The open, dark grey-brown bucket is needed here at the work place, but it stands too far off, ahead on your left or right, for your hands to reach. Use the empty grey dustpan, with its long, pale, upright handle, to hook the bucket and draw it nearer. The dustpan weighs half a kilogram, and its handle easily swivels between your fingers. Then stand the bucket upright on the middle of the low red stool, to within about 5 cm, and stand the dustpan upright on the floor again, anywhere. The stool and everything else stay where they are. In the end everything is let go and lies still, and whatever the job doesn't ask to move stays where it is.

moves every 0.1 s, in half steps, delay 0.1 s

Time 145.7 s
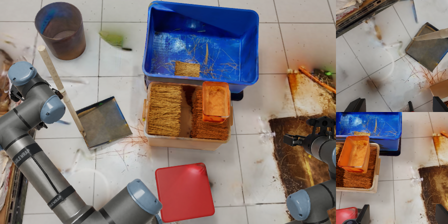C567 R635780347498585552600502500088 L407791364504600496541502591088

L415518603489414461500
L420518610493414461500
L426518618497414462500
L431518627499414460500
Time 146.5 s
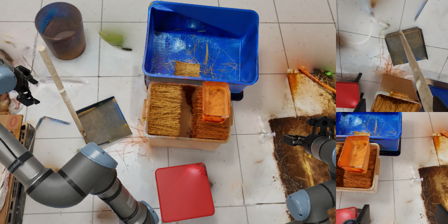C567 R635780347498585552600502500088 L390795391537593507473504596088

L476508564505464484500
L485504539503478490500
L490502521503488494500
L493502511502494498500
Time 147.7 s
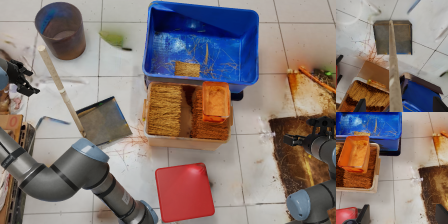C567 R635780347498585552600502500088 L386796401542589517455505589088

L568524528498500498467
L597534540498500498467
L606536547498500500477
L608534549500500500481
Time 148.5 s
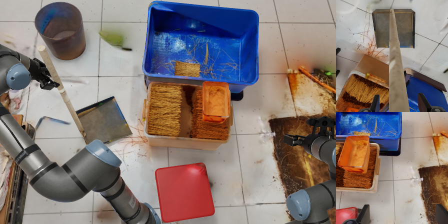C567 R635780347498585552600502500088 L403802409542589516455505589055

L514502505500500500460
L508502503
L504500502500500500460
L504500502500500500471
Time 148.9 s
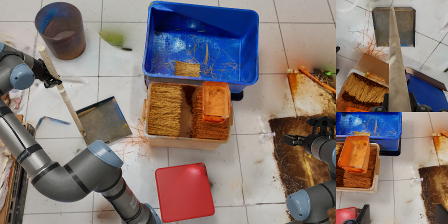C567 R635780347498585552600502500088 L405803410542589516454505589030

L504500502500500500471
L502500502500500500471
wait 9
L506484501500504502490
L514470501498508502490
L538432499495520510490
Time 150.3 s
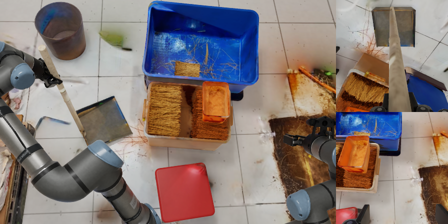C567 R635780347498585552600502500088 L406802410542589516455505589030

L560400497495532516490
L587380491492542527490
L607370487491548535490
L622376480490550545490
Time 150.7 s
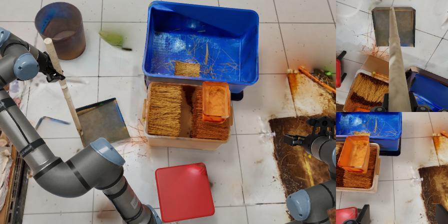C567 R635780347498585552600502500088 L412792410538592510465505593030

L630384477492552549490
L630396477493552554490
L630404479497552556490
L626408483501554556490
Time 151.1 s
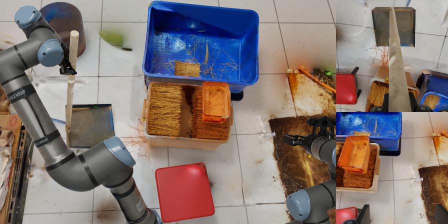C567 R635780347498585552600502500088 L427779409521598499485504599030

L621412488503554556490
L610416499507556555490
L604420509509558553490
L586424521512560549490
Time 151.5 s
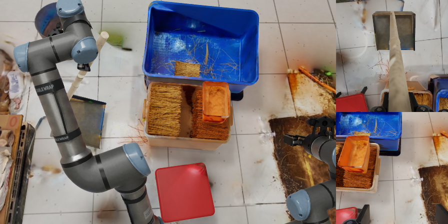C567 R635780347498585552600502500088 L442769407497600498507502600030

L576428531514562547490
L556436545516562546490
L541442556518564544490
L518454568520562544490
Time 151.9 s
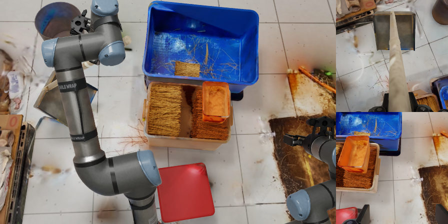C567 R635780347498585552600502500088 L451761411478597507532501595030

L499462576522562542490
L477476584526560542490
L458486591528560543490
L437502597532558543490
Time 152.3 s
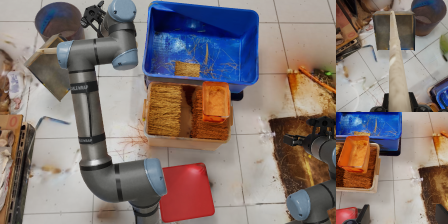C567 R635780347498585552600502500088 L452757420466591523555500583030

L421514602537556541490
L401534606539552539490
L386548611541550538490
L376568612541546534490
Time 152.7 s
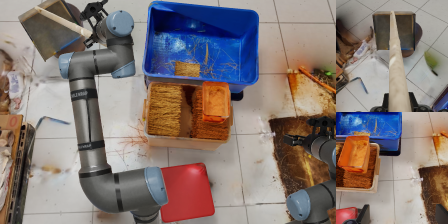C567 R635780347498585552600502500088 L444759434460580544573500568030

L368582613539544531490
L366594611536538527490
L364606609532534523490
L364620607529528519490
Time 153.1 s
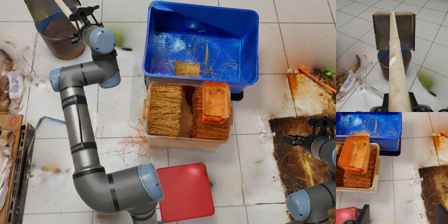C567 R635780347498585552600502500088 L429768448461566564585500553030

L367624603525526514490
L371628599521522512490
L376628594517520510490
L397610577513514507490
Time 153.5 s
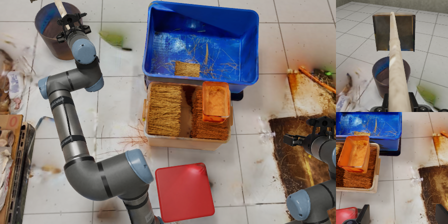C567 R635780347498585552600502500088 L414783461465557575590500543030

L416588561510512505490
L442554541508506505490
L464530523504504502490
L479514512
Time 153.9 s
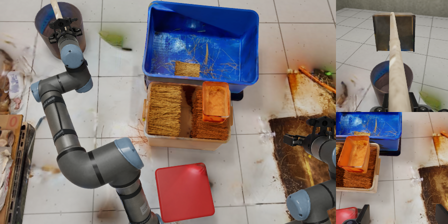C567 R635780347498585552600502500088 L403795469468553579593500538030

L488504505
L492500501
L494496499
L496496500
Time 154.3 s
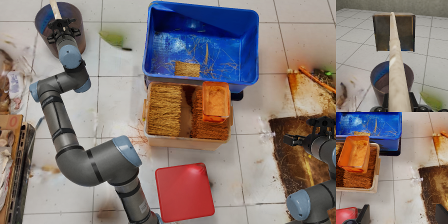C567 R635780347498585552600502500088 L402796470468552579593500537030

L496494500
L496494500
L496494500
L496494500
L496496500
L496496500
L498496500
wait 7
L500510498
L500522498
L498554500
L498586500498500498490
L496626502494500497490
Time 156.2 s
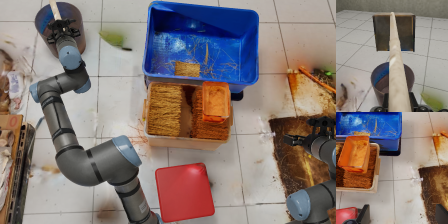C567 R635780347498585552600502500088 L401798470468552579593500537030

L494654503492500495490
L494674505492500495490
L493686507490500495490
L496684504490500495490
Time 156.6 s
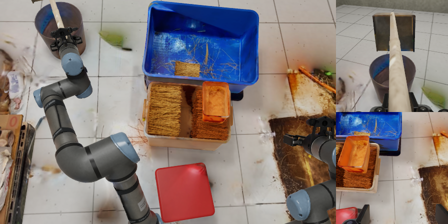C567 R635780347498585552600502500088 L401814471468554578593500537030

L498680500490500497490
L506652480492500497490
L511628463494500497490
L522588436
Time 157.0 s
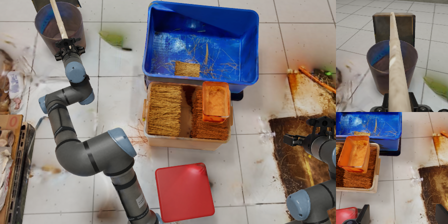C567 R635780347498585552600502500088 L401834471469557576593500537030

L527558414
L537534391
L543510375
L548504360
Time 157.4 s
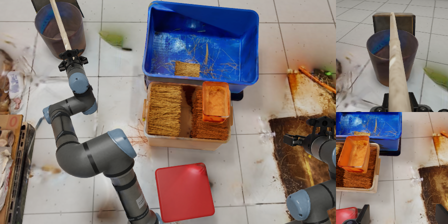C567 R635780347498585552600502500088 L404843462470558575593500537030

L551502348
L556502338
L557502332
L559502328
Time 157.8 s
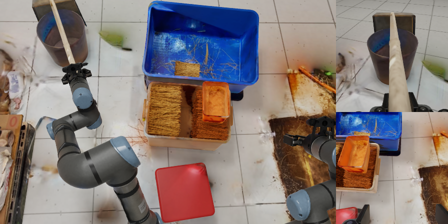C567 R635780347498585552600502500088 L409843444470558576593500537030

L559502326
L561500325
L561500325
L561502325
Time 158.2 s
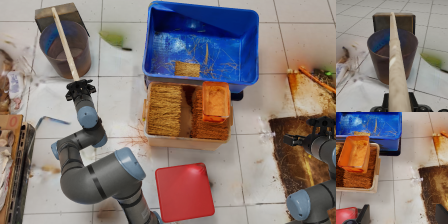C567 R635780347498585552600502500088 L416843424469558576593500537030

L561502325
L561502327
L561502327
L561502327
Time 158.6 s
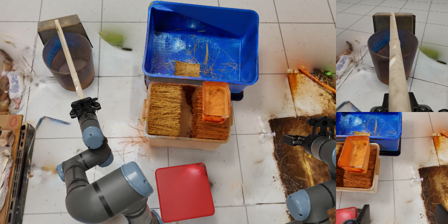C567 R635780347498585552600502500088 L423843403469558576593500537030

L561502327
L556504338
L553504350
L542504381
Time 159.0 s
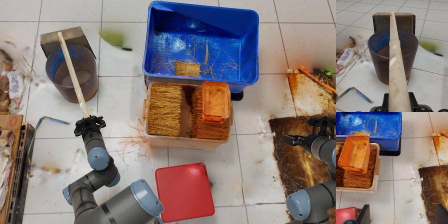C567 R635780347498585552600502500088 L430843383469558576593500537030

L534504407
L523504440
L515504463
L510504481
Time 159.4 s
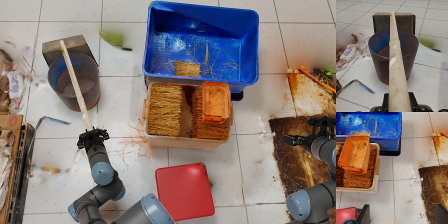C567 R635780347498585552600502500088 L434843371469558576593500538030

L505504490
L503504494
L502506496
L502506496
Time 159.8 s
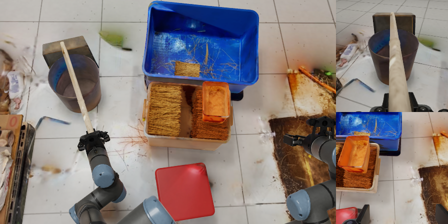C567 R635780347498585552600502500088 L435843369469558576593500537030

L502504496
L502504498
L502504498
L502504498
L502504498
L502504498
L502504498
L502504498
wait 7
L495488510
L492476519
L485436537502496502490
L480396550504496502490
L482356549504492502490
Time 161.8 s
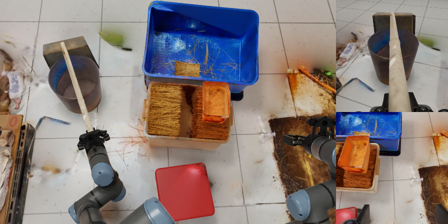C567 R635780347498585552600502500088 L434841371470558575593500538030

L484328541504490502490
L492308525504490502490
L497296512504488502490
L504290498502488502490
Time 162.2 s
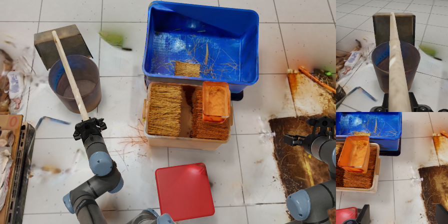C567 R635780347498585552600502500088 L432823376466557575591500541030

L507288489500486500490
L512286479498486500490
L514286473496484498490
L517288465492484495490
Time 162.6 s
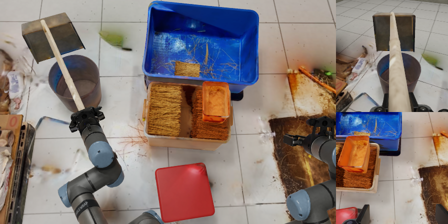C567 R635780347498585552600502500088 L433799376462558573589500546030

L517290461489484493490
L518292455481484490490
L520294450477482486490
L519300441468480479490
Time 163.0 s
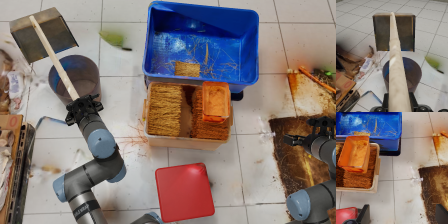C567 R635780347498585552600502500088 L434774372460562567586500552030

L520306435460478474490
L514328433453478468490
L510346431447478463490
L500378432445478459490
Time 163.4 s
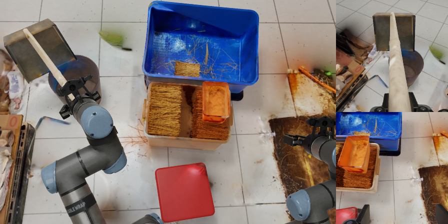C567 R635780347498585552600502500088 L436752365462576553581500559030

L490406433444478455490
L473440435444476453490
L461468438444476451490
L439502441444474449490
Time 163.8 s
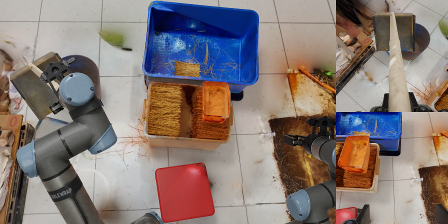C567 R635780347498585552600502500088 L435739358473592530575500566030

L423528443444474449490
L400558447446474449490
L384582452448474449490
L371604457454474452490
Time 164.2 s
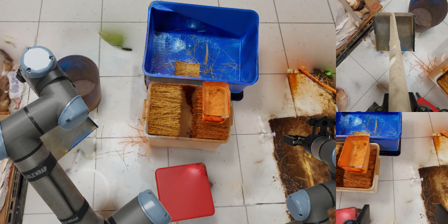C567 R635780347498585552600502500088 L426742351492600505568502574030

L365620460458476454490
L365632464464478457490
L364640468465478459490
L372650473471480463490
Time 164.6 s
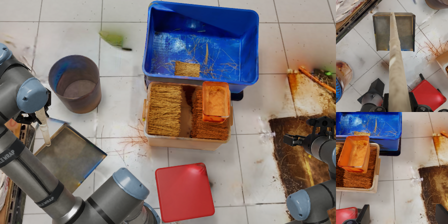C567 R635780347498585552600502500088 L410756347512598487560504580030

L380660476473482466490
L395668479478486472490
L411674482482488476490
L435666486487492483490
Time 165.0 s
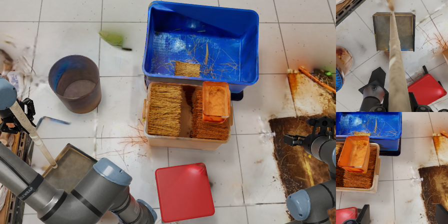C567 R635780347498585552600502500088 L396774344527594477554505584030

L455658490491494489490
L473634492495496494490
L484612495
L492582495
